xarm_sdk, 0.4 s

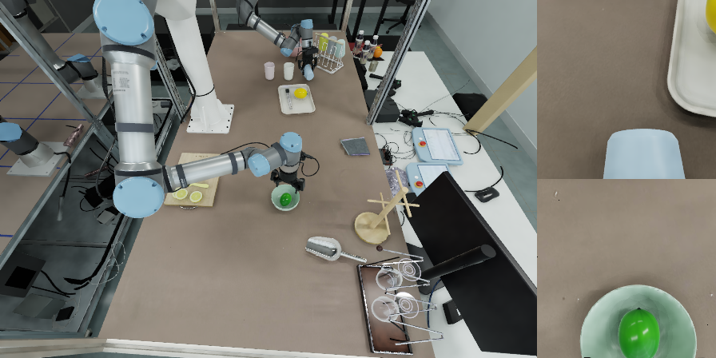R 480 -592 119, 0 0 -100, 93 -36 0, 88. L 626 450 43, 12 -33 -94, -94 -33 0, 68. Camera 448 -1142 1009, -5 56 -83, 100 5 -3
right.set_servo_cartesian([479.8, -591.7, 119.0, 179.9, 0.0, 69.2])
right.set_gripper_position(850)
left.set_servo_cartesian([626.1, 450.0, 42.9, 180.0, -20.6, -70.7])
left.set_gripper_position(660)

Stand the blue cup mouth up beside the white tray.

right.set_servo_cartesian([479.8, -591.5, 119.2, 179.9, 0.0, 69.2])
left.set_servo_cartesian([625.8, 450.9, 46.1, 180.1, -17.1, -70.7])
left.set_gripper_position(267)
